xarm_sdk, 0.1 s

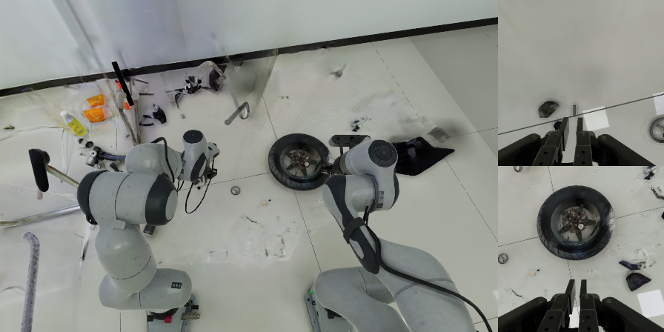R 381 -290 344, 36 1 -93, 1 -100 -1, 10. L 492 204 53, 1 -1 -100, -3 -100 1, 14. Camera -99 34 1256, 48 -3 -88, -1 -100 2
right.set_servo_cartesian([381.2, -290.4, 343.6, -179.3, -20.9, 0.2])
right.set_gripper_position(100)
left.set_servo_cartesian([491.6, 204.1, 52.7, 179.3, -0.7, -1.7])
left.set_gripper_position(136)

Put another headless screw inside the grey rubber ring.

right.set_servo_cartesian([362.9, -325.0, 363.6, -179.2, -23.6, 0.6])
right.set_gripper_position(98)
left.set_servo_cartesian([488.8, 204.3, 49.6, 180.0, 0.2, -1.8])
left.set_gripper_position(138)
